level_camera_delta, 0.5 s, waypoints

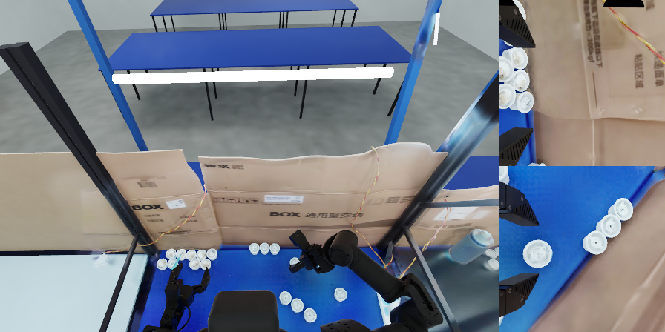R 190 1112 446, -23 93 28, 76 0 65, 71. L -263 1065 427, 15 26 95, 99 1 -16, 108. Camera 1188, -2 72 69, 100 3 0

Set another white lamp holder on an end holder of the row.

R497513515499500500501
